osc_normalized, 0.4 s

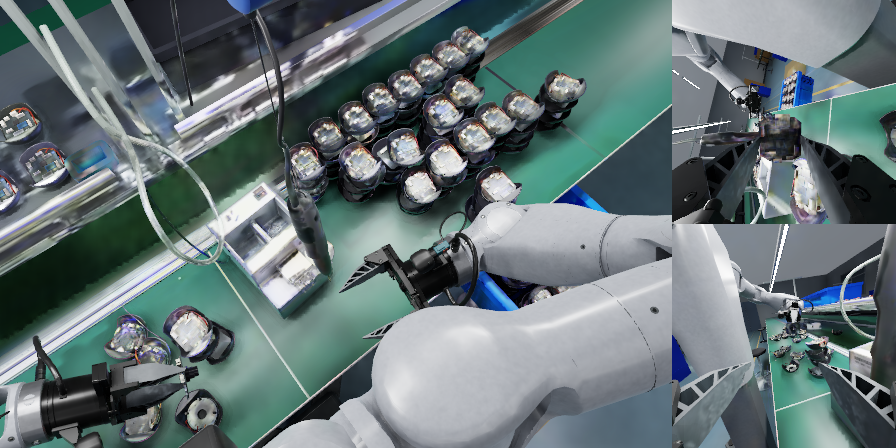R 137 -219 207, 20 98 -6, 96 -21 -18, 78. L 224 38 197, -33 -90 -29, -16 36 -92, 45. Camera 45 -114 841, 32 -24 -92, -61 -79 -1

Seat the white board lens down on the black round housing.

[0.053, -0.513, -0.043, -0.535, -0.034, -0.169, -0.91, -0.001, 0.145, -0.223, 0.862, -0.124, 0.092, 0.15]
